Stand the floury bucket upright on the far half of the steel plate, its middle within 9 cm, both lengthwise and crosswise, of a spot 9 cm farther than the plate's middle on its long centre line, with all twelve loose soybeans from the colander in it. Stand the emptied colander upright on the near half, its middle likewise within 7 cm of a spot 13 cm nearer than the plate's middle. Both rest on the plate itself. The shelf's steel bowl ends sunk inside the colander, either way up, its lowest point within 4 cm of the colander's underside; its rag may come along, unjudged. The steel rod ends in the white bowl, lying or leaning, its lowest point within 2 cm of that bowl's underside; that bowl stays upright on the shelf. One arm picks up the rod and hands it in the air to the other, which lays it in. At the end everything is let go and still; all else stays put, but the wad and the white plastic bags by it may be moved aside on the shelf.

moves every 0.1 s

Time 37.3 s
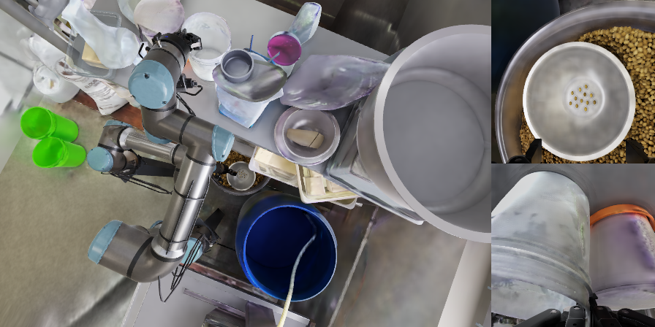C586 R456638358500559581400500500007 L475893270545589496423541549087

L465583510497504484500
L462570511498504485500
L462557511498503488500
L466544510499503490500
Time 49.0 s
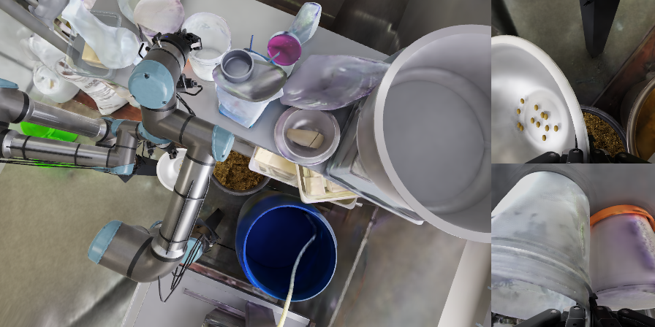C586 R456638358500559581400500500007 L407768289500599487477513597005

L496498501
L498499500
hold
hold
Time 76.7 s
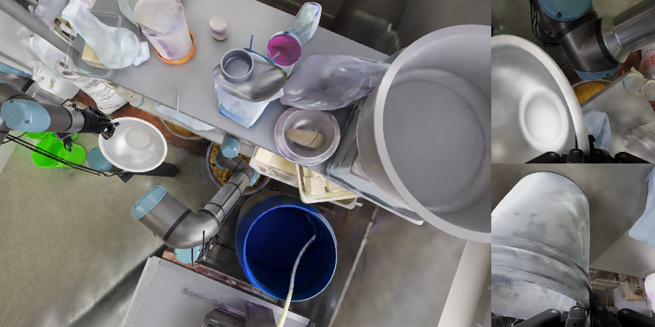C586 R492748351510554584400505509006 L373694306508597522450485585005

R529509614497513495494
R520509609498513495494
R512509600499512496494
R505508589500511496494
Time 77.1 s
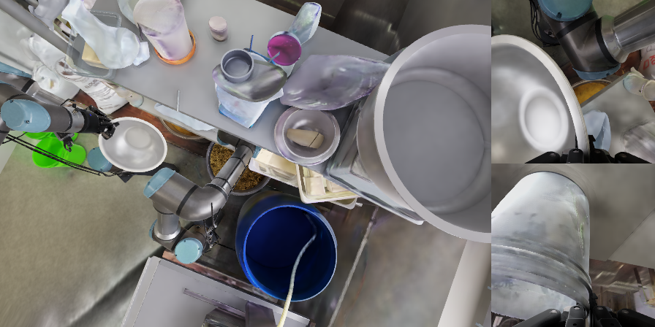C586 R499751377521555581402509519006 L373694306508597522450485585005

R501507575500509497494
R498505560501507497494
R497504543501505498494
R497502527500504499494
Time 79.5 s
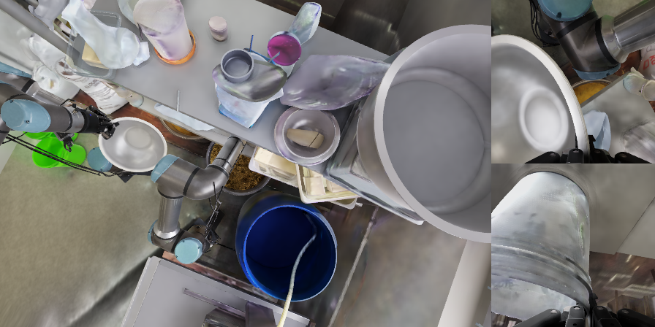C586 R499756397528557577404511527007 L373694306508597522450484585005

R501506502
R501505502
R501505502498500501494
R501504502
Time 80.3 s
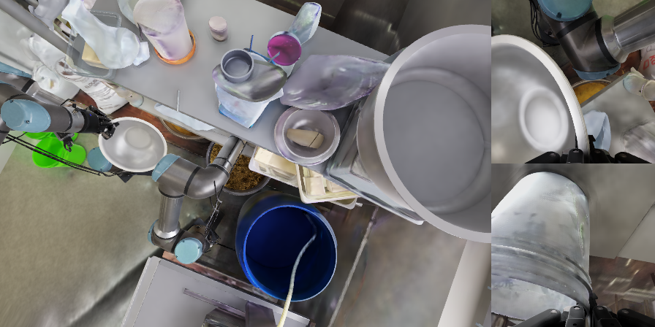C586 R499758397527559576404510527007 L373694306508597522450484585005

R501504502499501501494
R501504501
R501504501
R500505501498500501494
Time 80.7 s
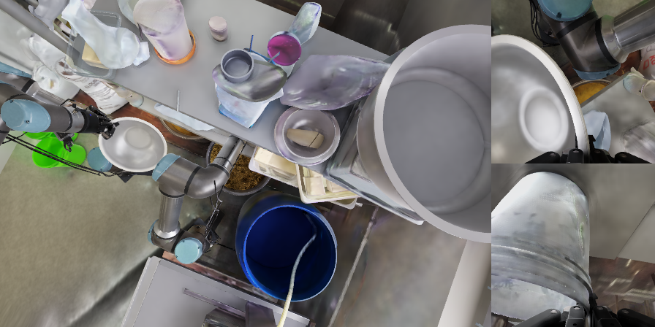C586 R499758398527559576404510527007 L373694306508597522450484585005

R500505501
R500505501
R500504500
R500504500
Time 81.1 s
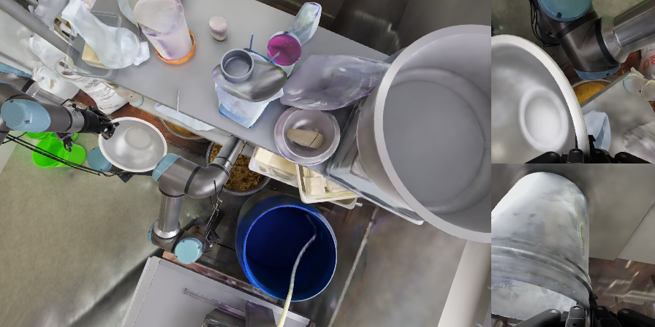C586 R499759398527560575404510527006 L373694306508597522450484585005

R500504499
R501503499
R500503499
R501503499
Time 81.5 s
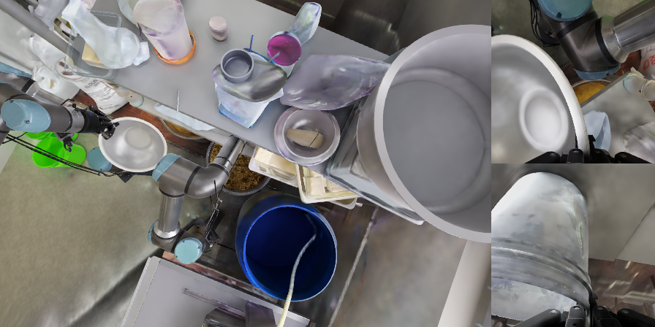C586 R499759398527561575404510527006 L373694306508597522450484585005

R501502499
hold
hold
hold
R500501500500501500534
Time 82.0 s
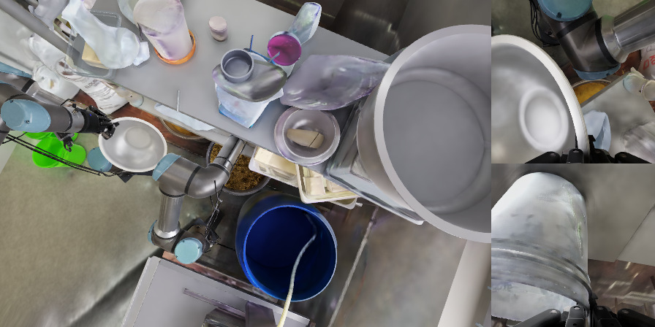C586 R499759398527561575404509527006 L373694306508597522450484585005

R500500500500500500534
R500500500500500500534
R500500500500500500534
R499498501501500500519
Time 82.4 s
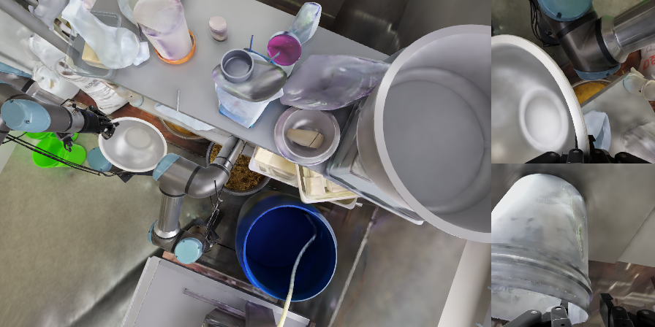C586 R500760398527561574404509527038 L373694306508597522450484585005

R499498501
R499498501
R499498501
hold
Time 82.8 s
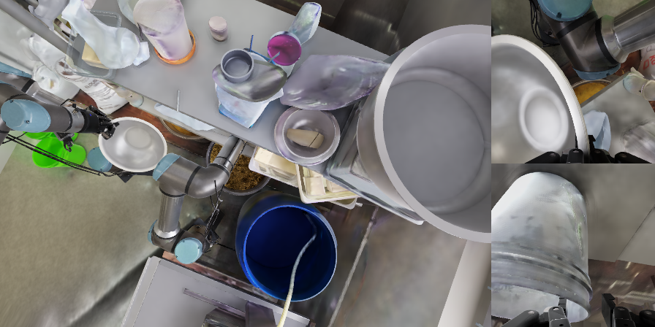C586 R500760398527561575404509527040 L373694306508597522450484585005

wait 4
R500500499
R500498499
R500495497502500499500
R499491496503500499500
R499485495505500498500
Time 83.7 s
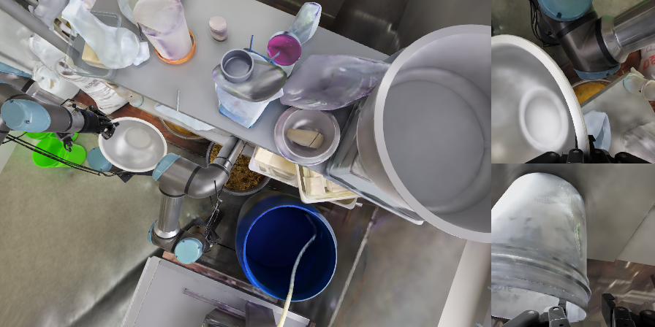C586 R499759398527560576404509527040 L373694306508597522450484585005

R499481494506500498500
R499480494506500497500
R499479493507500497500
R499479493506500497500
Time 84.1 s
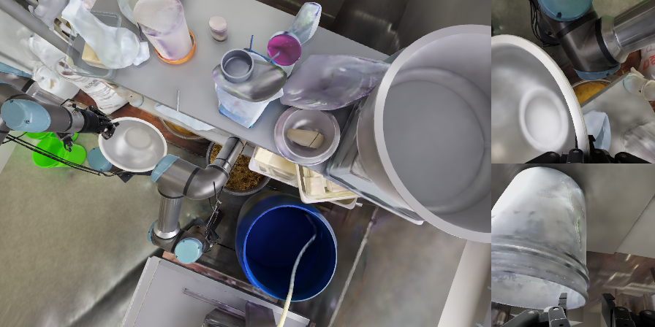C586 R498755396528556578404510527040 L373694306508597522450484585005

R499480494506500498500
R500483495505500498500
R500486496504500499500
R501490497503501499500
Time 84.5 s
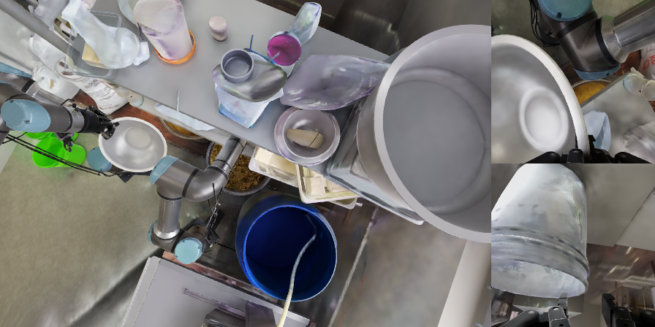C586 R498752395529552581404510527040 L373694306508597522450484585005

R501493498
R501495499
R501496499
R501496499
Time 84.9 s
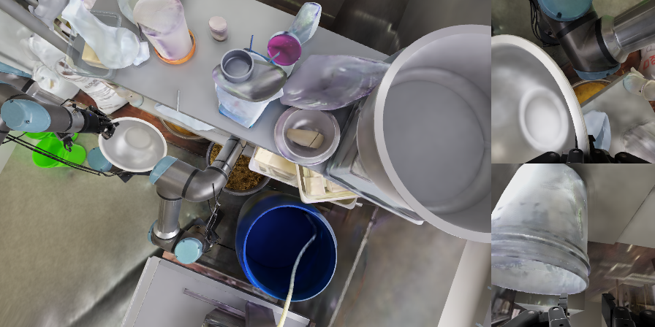C586 R498751395529551581405510528040 L373694306508597522450485585005

R500497500
R500498500
hold
hold
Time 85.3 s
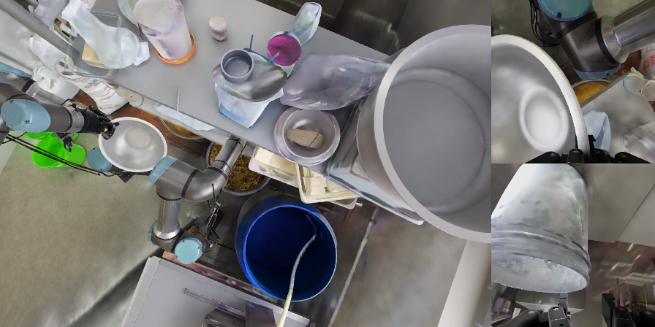C586 R498750395530551581405510529040 L373694306508597522450485585005

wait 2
R499500497
R497499489500498500500
R492497476499497501500
R486495460499495501500
R480494442498494501500
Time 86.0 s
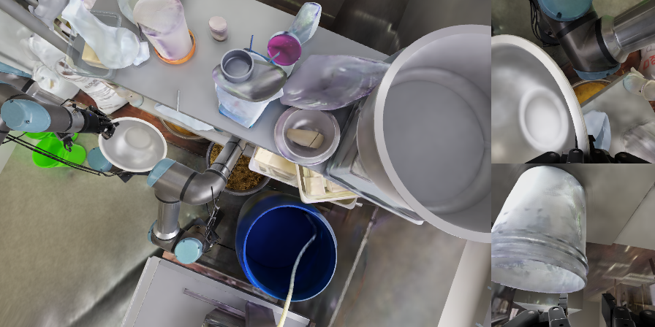C586 R496750390528551581404510526040 L373694306508597522450485585005

R472493426498492501500
R465493412498491501500
R457494401499491502500
R451496393499490502500
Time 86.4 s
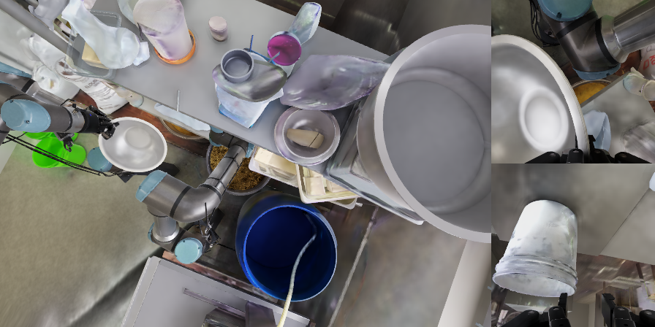C586 R488748371522553582402509520040 L373694306508597522450485585005

R445499389499490502500
R443501390499490502500
R442503396499491502500
R446504406500492502500
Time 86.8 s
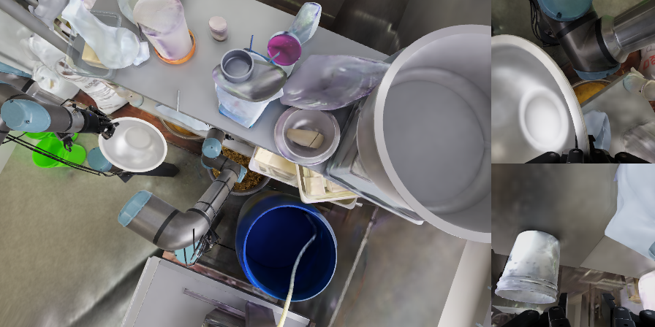C586 R475747345514553583401508512040 L373694306508597522450485585005

R453504421500494502500
R464504441500495501500
R476503461500497501500
R486502477
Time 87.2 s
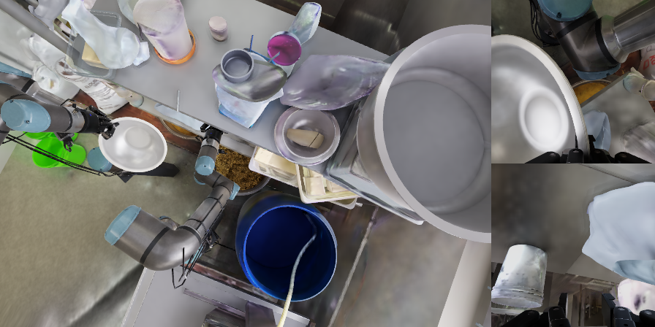C586 R466748329510553584400507507040 L373694306508597522450485585005

R493502488
R497501494
R499501497
hold
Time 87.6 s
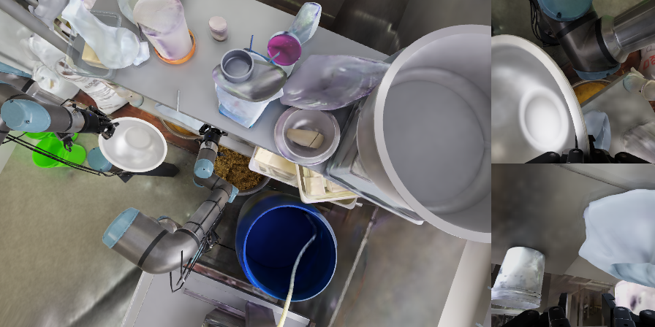C586 R464748327509554584400506507040 L373694306508597522450485585005

hold
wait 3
R501496500500501501500
R504487496500505504500
R507472490500510508500
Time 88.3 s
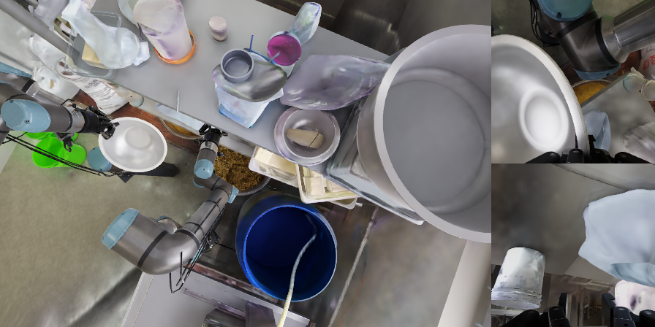C586 R464748327509554584400505508040 L373694306508597522450485585005

R511454480500516513500
R513438469500523519500
R513424457500528523500
R510416444501533527500
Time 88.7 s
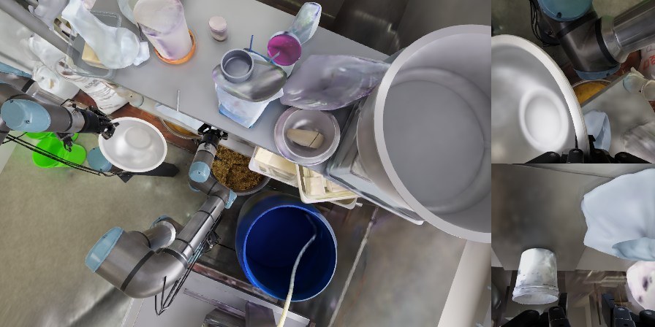C586 R467734320516555582403492524040 L373694306508597522450485585005

R506412431502537529500
R500413420504539530500
R494418412505540530500
R489427408506539528500
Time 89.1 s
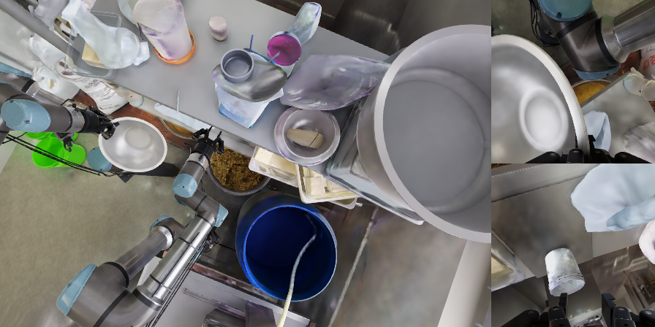C586 R468713303527559577420469552040 L373694306508597522450485585005

R485438408506537526500
R483450415506533523500
R483462427506528518500
R486474444505521513500
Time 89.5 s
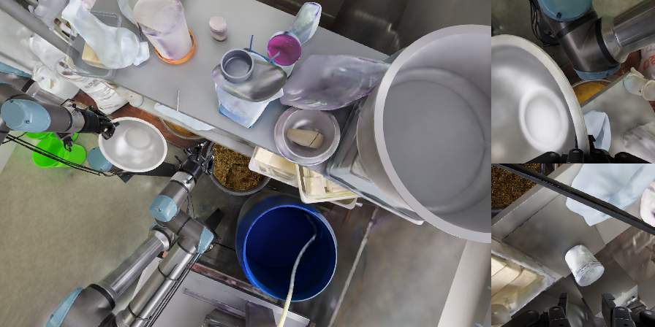C586 R464700282536561571445452569040 L373694306508597522450485585005

R491484463503514508500
R494492478502508505500
R497497488501504503500
R499499494
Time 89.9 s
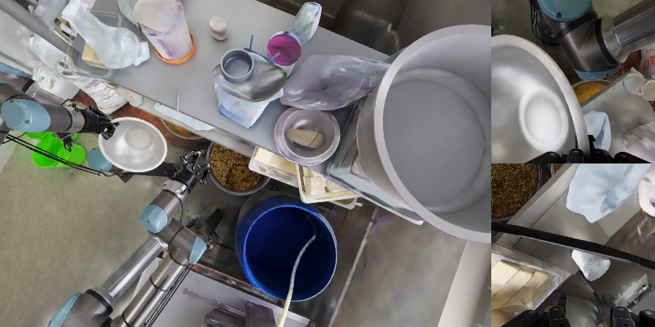C586 R462697276539561569454448572040 L373694306508597522450485585005

R500500497
hold
hold
hold
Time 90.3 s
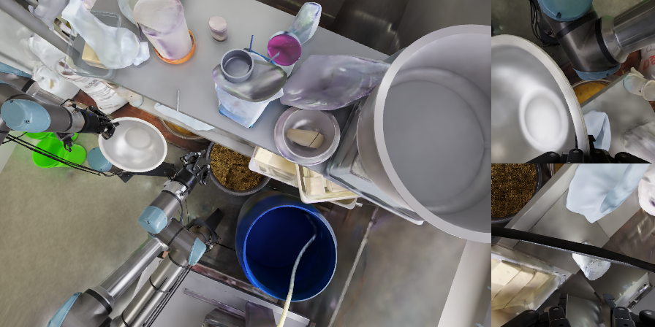C586 R462697275538562569455447572040 L373694306508597522450485585005

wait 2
R502498501499501500500
R509492504499502502500
R520483507498505505500
R534471511497509508500
R549461514497513512500
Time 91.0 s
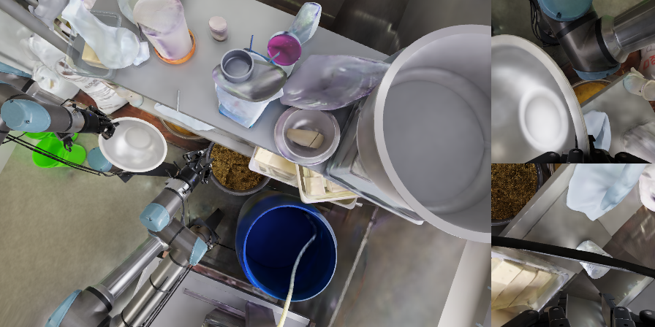C586 R466694276539564566460447575040 L373694306508597522450485585005

R563451515496516515500
R576444515496519518500
R586440512495522520500
R594437507495525522500
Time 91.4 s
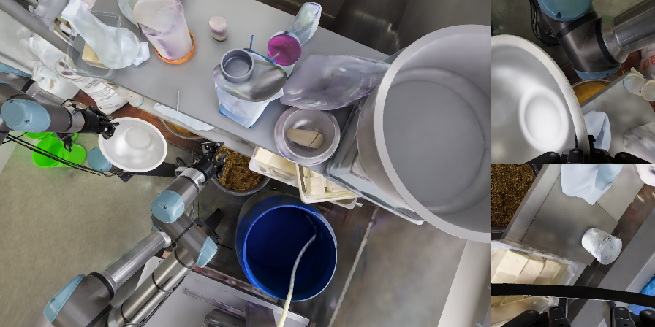C586 R483682280538572558479446581040 L373694306508597522450485585005

R599437501496527523500
R602439495496528524500
R601443488497528525500
R598448482497528524500
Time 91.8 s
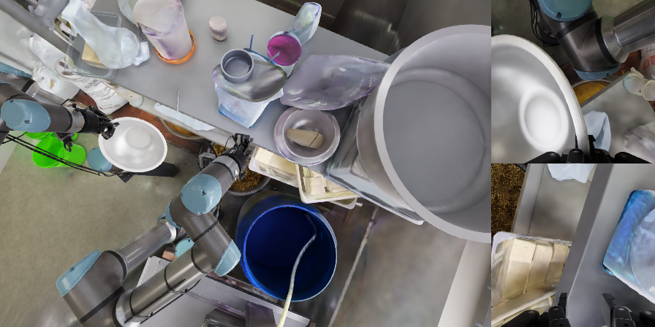C586 R507667279535581547509447584040 L373694306508597522450485585005

R593453477498528523500
R585460473498526522500
R575466472499524520500
R563473472499521517500
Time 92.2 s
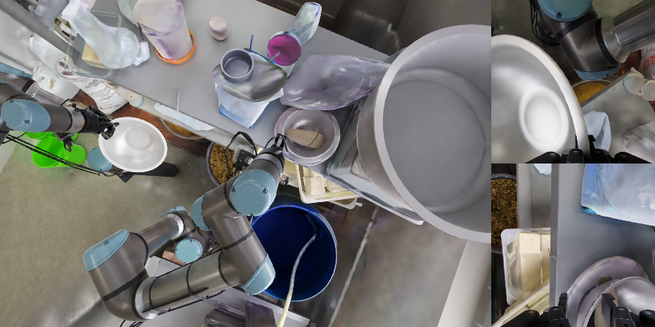C586 R528657273528588538537453580040 L373694306508597522450485585005

R550479476500517514500
R536486481500513510500
R523491488500508506500
R513495493500505503500
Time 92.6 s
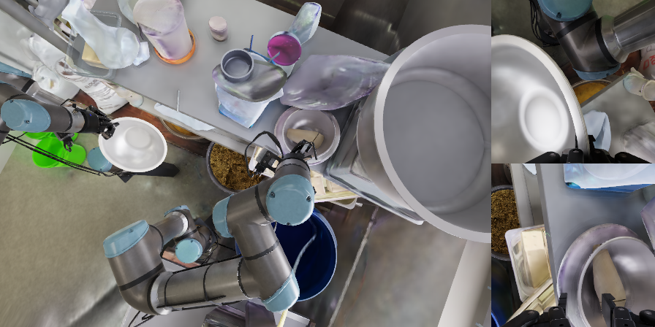C586 R537653268524590535550457575040 L373694306508597522450485585005

R507497497
R504498499
R502499499
hold
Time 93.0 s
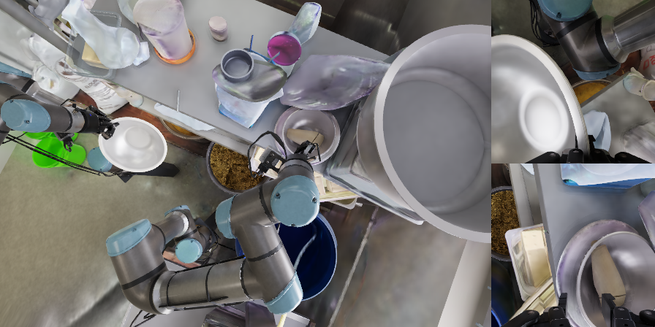C586 R539653268524591535552458574040 L373694306508597522450485585005

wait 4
R500501501
R500502501
R500506502
R500510503
R500514504
R499517505
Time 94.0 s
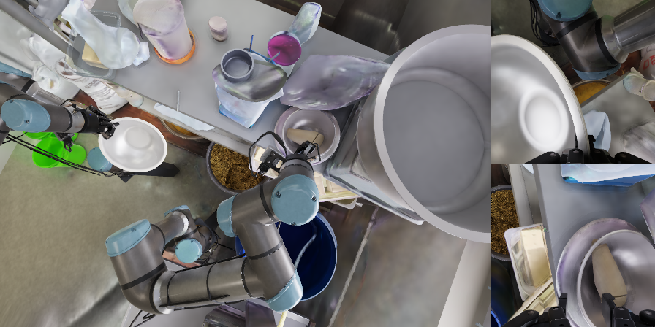C586 R539655268524591535552458574040 L373694306508597522450485585005

R500519506
R501520506
R502520507
R503520507
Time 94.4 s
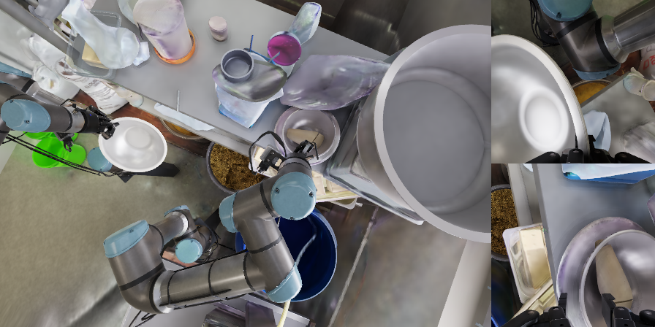C586 R540659269524591535552458574040 L373694306508597522450485585005

R503520508
R503520508
R503519507
R503517507
